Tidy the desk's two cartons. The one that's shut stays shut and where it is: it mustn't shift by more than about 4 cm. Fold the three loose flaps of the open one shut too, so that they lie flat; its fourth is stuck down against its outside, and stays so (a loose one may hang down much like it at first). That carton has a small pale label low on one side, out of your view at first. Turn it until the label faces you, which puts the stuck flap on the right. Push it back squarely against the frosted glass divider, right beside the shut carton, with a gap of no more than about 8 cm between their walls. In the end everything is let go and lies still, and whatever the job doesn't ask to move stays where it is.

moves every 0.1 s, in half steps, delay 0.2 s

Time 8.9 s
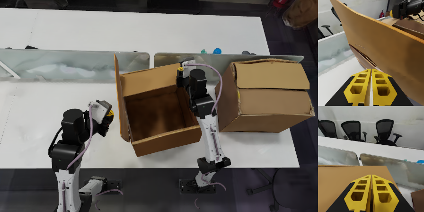C568 R536690372476541588596499527000 L463682317549550571582499443000

R508558467485502498500 L505506509500506504500
R508554471487502498500 L504506510500504504500
R508546479490502499500 L526510519499510506500
R509542480493502500500 L548512529498514504500
R511528477 L564520536498516504500
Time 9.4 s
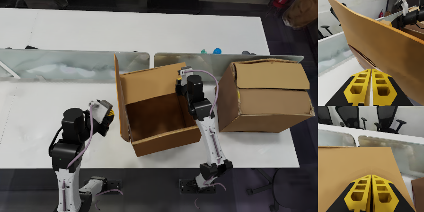C568 R537706368478553582596499527000 L466682317552551569580499440000

R515536474493504500500 L562524539498512504500
R523508465491506501500 L557530535497508502500
R531482459493506500500 L554536535495506503500
R528480466494506501500 L536538527493502504500
R536462459499508503500 L536552527490502504500
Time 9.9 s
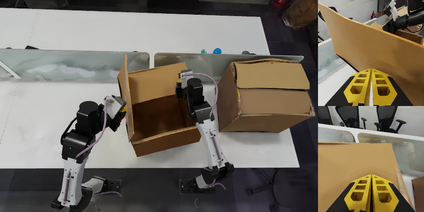C568 R538706365478553582596499527000 L478683322559549564573501432000

R543440452506512506500 L541558529490502504500
R553426441509514506500 L547564527489504505500
R565424434511516510500 L546574526490504506500
R573430427510518513500 L546584526490506506500
R574446422507520515500 L545590519490506506500
